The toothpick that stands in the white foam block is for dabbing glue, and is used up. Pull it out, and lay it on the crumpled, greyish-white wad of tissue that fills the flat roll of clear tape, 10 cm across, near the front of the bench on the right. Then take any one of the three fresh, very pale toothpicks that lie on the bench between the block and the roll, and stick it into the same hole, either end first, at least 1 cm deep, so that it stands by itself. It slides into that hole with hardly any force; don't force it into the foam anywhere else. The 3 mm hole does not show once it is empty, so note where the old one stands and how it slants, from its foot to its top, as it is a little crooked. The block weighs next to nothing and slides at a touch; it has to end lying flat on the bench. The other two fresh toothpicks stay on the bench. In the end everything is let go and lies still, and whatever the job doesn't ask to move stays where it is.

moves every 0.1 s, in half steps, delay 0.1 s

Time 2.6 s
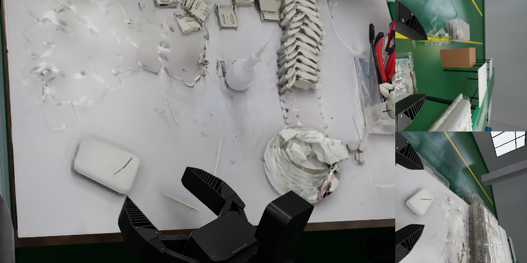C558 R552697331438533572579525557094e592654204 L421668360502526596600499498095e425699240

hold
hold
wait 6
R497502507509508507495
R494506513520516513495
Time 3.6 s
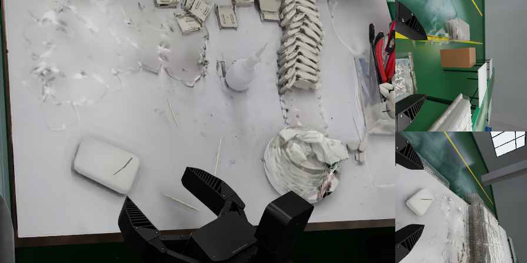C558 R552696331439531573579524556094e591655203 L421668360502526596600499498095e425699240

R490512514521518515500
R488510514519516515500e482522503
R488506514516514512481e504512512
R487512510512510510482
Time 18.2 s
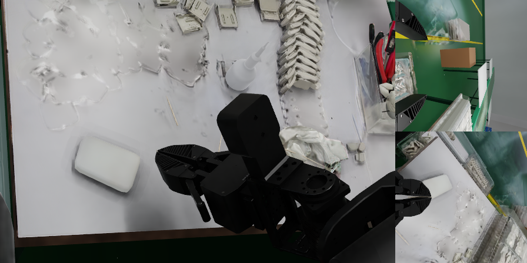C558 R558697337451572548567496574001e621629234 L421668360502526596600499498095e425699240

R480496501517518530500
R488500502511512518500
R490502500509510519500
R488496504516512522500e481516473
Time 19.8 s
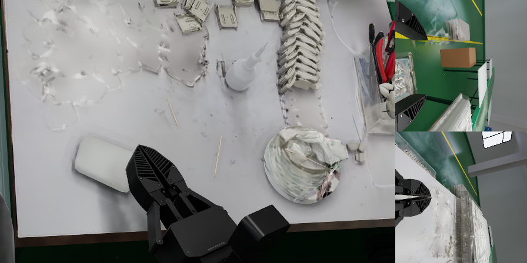C558 R550697337447518583585517550001e603650212 L421668360502526596600499498095e425699240

R496506499508508515500
R496506499510508515500
R498506498510508513500
R498506498506506509500
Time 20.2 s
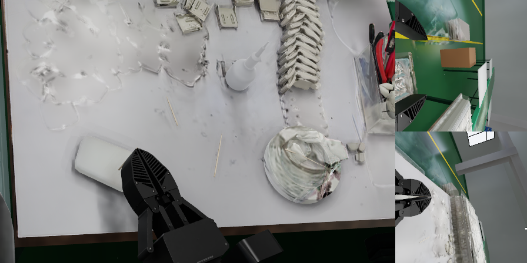C558 R550698337451506587586523546001e597657210 L421668360502526596600499498095e425699240

R498502498503504508500
hold
hold
hold
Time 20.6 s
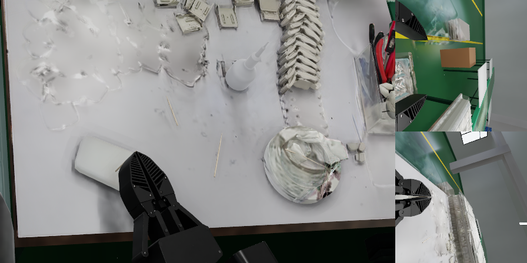C558 R549699336453503588586526545001e594660209 L421668360502526596600499498095e425699240

hold
R500502500
R500506498
R500506498
R498504498
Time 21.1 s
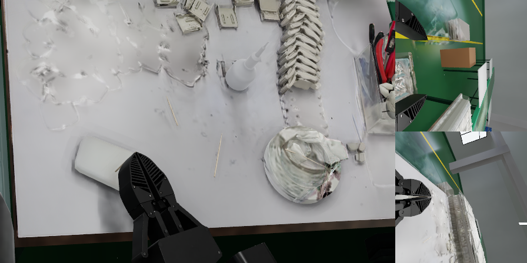C558 R550699336453503588586526545001e594660209 L421668360502526596600499498095e425699240

R498504498
R498506498
R498506500
R498506500
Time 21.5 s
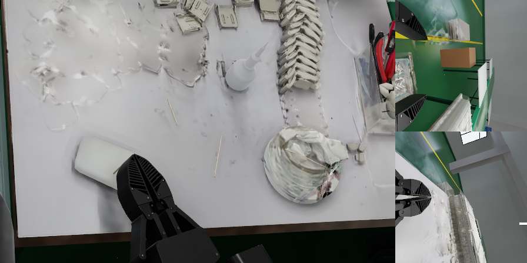C558 R549700336453503588586526545001e593661209 L421668360502526596600499498095e425699240

R498506498
R498508498
R500506498
R500506498
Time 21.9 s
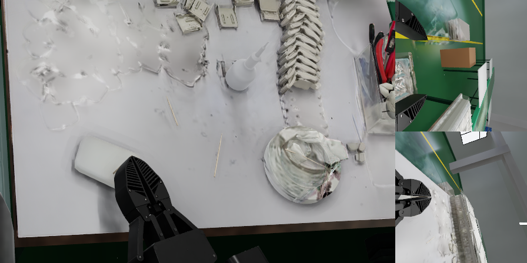C558 R549701336453503588586526545001e593662209 L421668360502526596600499498095e425699240

R498506498
R498506500
R498506500
R498506498
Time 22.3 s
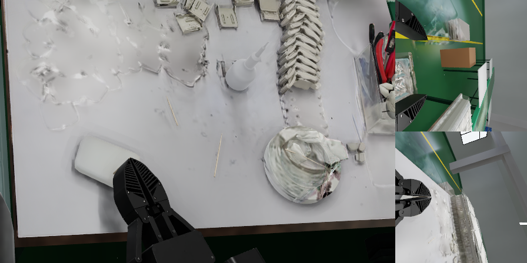C558 R549703336453503588586526545001e592662209 L421668360502526596600499498095e425699240

R498504498
hold
hold
hold
R500500500500500500515
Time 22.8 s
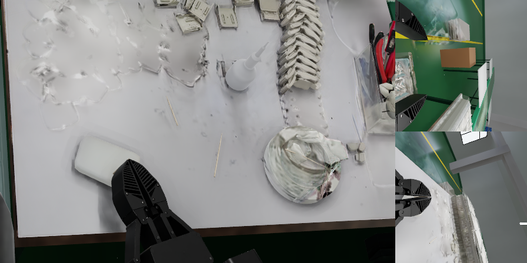C558 R549703336453503588586526545001e592663209 L421668360502526596600499498095e425699240

R500500500500500500515
R501492496500500500519
R505484491500500500512
R514468473498500498540
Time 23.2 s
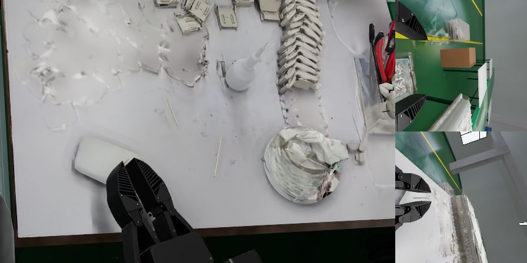C558 R549702335453502588586526545018e592661208 L421668360502526596600499498095e425699240

R522454460498500498536
R525446455500500500540
R523448456500500500540
R521460464498500500537
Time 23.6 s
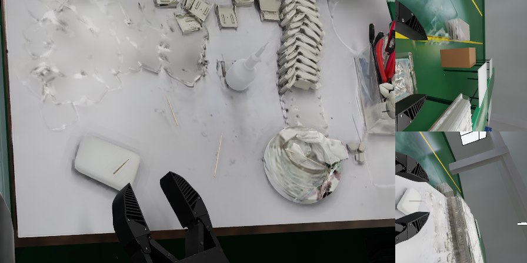C558 R553693328453502588586526545064e594651203 L421668360502526596600499498095e425699240

R516468473498500500524
R508482487500500498511
R501496496
hold
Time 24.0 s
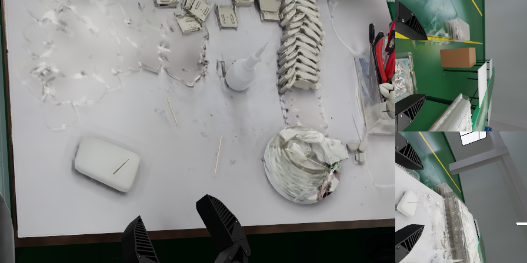C558 R555687323453503588586526545095e594642200 L421668360502526596600499498095e425699240

hold
hold
hold
hold
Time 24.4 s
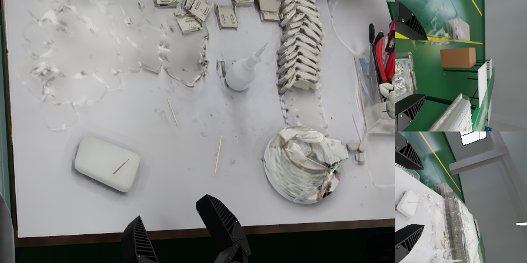C558 R555687323453503588586525545095e594642200 L421668360502526596600499498095e425699240

hold
hold
hold
hold
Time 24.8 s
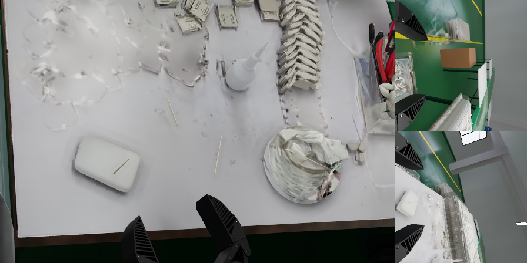C558 R555687323453503588586525545095e594642200 L421668360502526596600499498095e425699240

hold
hold
hold
hold
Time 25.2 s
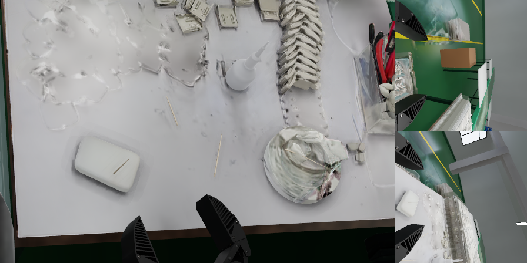C558 R555687323453503588586525545095e594642200 L421668360502526596600499498095e425699240

done
